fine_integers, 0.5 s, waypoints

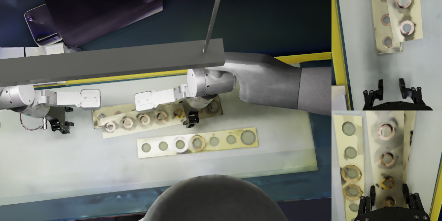R 343 -18 48, -2 17 -99, 99 10 0, 52. L 353 280 51, 0 -25 -97, -100 -1 0, 31. Camera 113 51 1118, 21 -2 -98, -9 -100 0
34259,-1817,4796,-20138,-22371,-1733,5186,35294,28005,5080,21025,-20726,2647,3070

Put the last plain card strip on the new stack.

33852,49,4668,-20935,-21591,-1820,4472,35292,27997,5081,21015,-20728,2649,2968
